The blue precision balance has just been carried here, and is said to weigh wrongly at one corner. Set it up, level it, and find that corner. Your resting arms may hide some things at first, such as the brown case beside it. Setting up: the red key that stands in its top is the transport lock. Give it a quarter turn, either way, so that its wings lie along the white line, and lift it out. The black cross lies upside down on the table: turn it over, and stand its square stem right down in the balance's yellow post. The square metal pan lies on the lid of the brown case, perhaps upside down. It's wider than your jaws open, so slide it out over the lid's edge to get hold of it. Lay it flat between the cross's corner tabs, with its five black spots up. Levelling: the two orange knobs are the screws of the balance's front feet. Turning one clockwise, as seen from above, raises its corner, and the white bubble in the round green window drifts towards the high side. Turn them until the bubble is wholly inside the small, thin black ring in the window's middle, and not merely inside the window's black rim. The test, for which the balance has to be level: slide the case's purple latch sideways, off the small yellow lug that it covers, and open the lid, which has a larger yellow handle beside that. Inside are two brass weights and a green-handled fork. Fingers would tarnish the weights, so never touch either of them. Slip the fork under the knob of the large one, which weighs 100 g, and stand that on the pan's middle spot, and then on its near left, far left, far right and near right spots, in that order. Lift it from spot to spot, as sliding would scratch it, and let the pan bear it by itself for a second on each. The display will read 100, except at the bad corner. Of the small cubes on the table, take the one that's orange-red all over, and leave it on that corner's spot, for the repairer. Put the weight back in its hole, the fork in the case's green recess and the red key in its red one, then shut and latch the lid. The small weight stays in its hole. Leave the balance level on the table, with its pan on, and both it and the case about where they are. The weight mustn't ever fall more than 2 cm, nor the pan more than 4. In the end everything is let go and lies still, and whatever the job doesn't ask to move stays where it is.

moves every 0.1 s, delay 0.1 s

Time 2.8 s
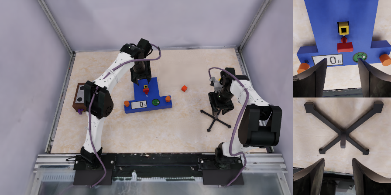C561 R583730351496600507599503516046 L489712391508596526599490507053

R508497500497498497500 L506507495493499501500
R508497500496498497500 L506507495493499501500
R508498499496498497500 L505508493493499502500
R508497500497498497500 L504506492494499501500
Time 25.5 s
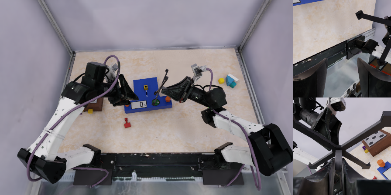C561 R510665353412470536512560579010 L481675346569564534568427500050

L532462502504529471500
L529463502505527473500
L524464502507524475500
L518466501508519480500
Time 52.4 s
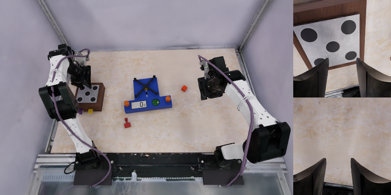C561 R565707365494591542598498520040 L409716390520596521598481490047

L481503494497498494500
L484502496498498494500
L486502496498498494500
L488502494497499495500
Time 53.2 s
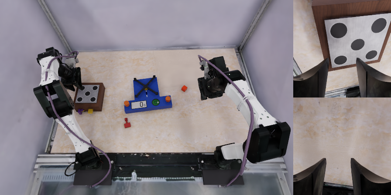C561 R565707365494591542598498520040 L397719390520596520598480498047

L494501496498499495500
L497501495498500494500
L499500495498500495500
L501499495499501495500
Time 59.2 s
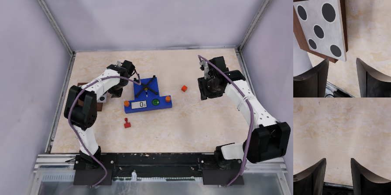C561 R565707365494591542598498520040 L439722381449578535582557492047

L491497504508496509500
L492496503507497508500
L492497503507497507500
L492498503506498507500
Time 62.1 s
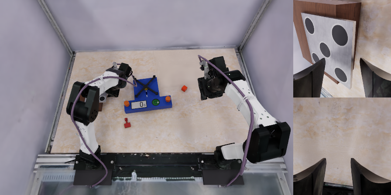C561 R565707365494591542598498520040 L430729387439569538576565503059

L499505501
L499505500
L499505500
L500505500
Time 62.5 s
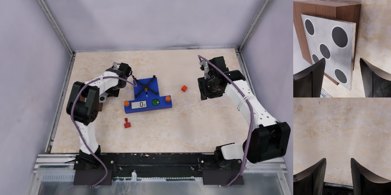C561 R565707365494591542598498520040 L429730387439569538576565503059

L501504500
L501503500
hold
hold
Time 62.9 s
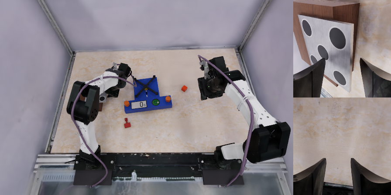C561 R565707365494591542598498520040 L429731387440571537576565502059

hold
hold
hold
L500494500501499500460
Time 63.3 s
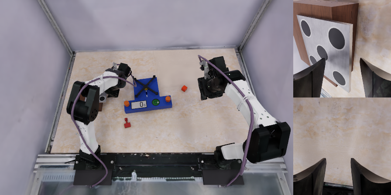C561 R565707365494591542598498520040 L429731387440571537577564501059

L499489500501499500460
L497479500501500500460
L500474499501499496470
L494462499501499496470
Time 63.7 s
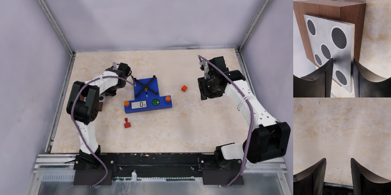C561 R565707365494591542598498520040 L428729387437568537574568501030

L487453499501499495472
L479452499501499495476
L474455497501499496481
L485453496500503497486
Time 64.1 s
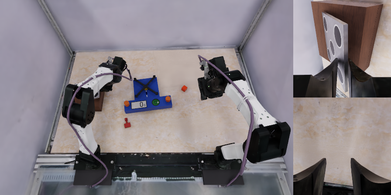C561 R565707365494591542598498520040 L423717388437568537574567503014

L499450496500507498489
L520453497501515499494
L533453498503522501495
L541452498506527504495
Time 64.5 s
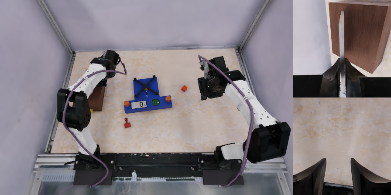C561 R565707365494591542598498520040 L421708388440569540575566499006

L543453499507528505495
L529464500507520504495
L529472502507518505495
L532476503507519505495
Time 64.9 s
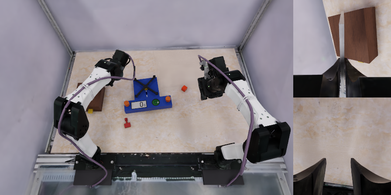C561 R565707365494591542598498520040 L434698388451567556571568481006

L529478502507516504495
L536473503510518504495
L538471504512519503495
L531473504511516503495
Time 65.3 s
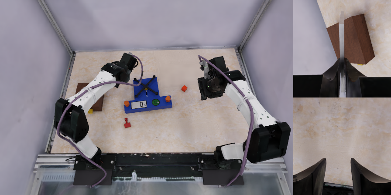C561 R565707365494591542598498520040 L444697388460565565564570469006

L535475503512517503495
L538475505512518503495
L532477504512515503495
L537477504512518503495
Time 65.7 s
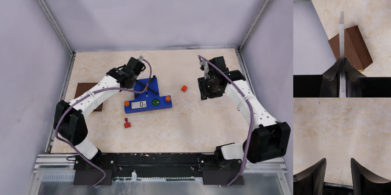C561 R565707365494591542598498520040 L454695388472562574555573460006

L539478505513519502495
L531478504513515501495
L536479504513518500495
L540480505514520499495
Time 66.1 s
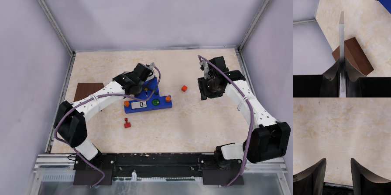C561 R565707365494591542598498520040 L465696388483558580543577453006

L545484505514524499495
L550487505514527499495
L550489506514529498495
L547489507514529497495
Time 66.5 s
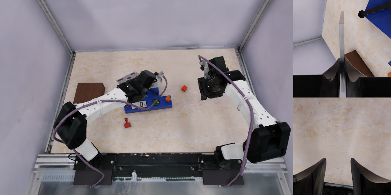C561 R565707365494591542598498520040 L475700388498554584528581449006

L544491507515530496495
L543489506515529495495
L536482506514523494495
L531480506513517492495
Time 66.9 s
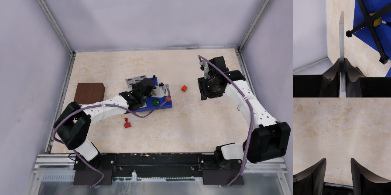C561 R565707365494591542598498520040 L483708388518552584510584446006

L526479506512511491495
L520485504511508491495
L516489503509506492495
L515490503507505493495
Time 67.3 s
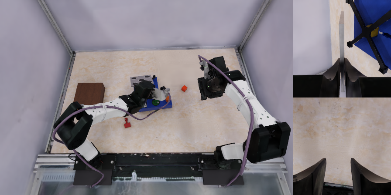C561 R565708365494591542598498520040 L487709389527547584507586450006

L514491503507504493495
L514492504506503493495
L512496503505502494495
L511497503505502495495
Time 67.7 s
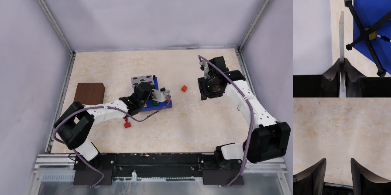C561 R565708365494591542598498520040 L488710389529545584507587451006

L511494503505502494495
L511490502505502494495
L511487503505502494495
L511485503505502494495
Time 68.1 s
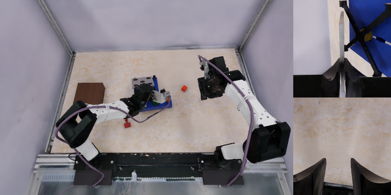C561 R565708365494591542598498520040 L488713389529546584506587451006

L511486503505502494495
L511486503505502494495
L510487502505501495495
L508490501504501496495
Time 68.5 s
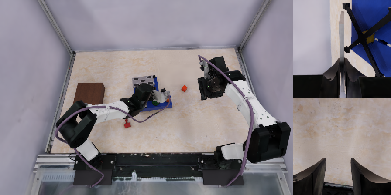C561 R565708365494591542598498520040 L489711389531543585508587452006

L505493501502501498495
L501496501
L499498501
L499499501
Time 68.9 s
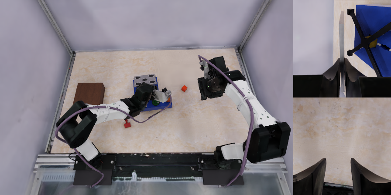C561 R565708365494591542598498520040 L491710389533540585510588454006

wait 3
L499502500
L499505500500500499495
L499508500
L499511499501501499495
L498515499
L497518499
L498516500499501500495
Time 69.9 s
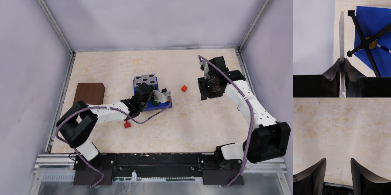C561 R565708365494591542598498520040 L491711389534539586511589455006

L498511500
L497507500
L496507500
L496507500
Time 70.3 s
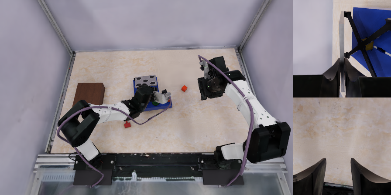C561 R565708365494591542598498520040 L492712389536539585511589455006

L495507500
L496507500
L498505500
L499503500
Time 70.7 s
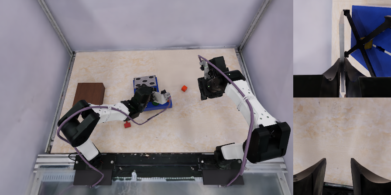C561 R565708365494591542598498520040 L491713389535539585511589455006

hold
hold
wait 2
L500502500500500500519
L500504499500500500519
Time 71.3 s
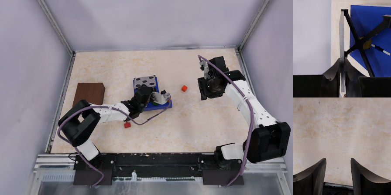C561 R565708365494591542598498520040 L490714389535539585511589455006

L501511497500500499517
L501519494
L502526493
L503527492
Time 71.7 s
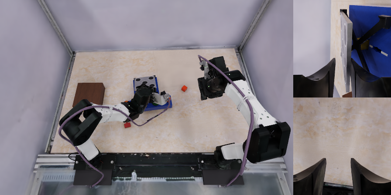C561 R565708365494591542598498520040 L490717389535539585511589455024

L504523494
L505519494
L506514496
L505512497
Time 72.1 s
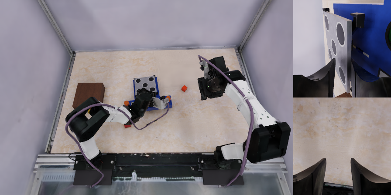C561 R565708365494591542598498520040 L490725388535540584510588454024

L504506497
L502503497
L502501497
L501502496
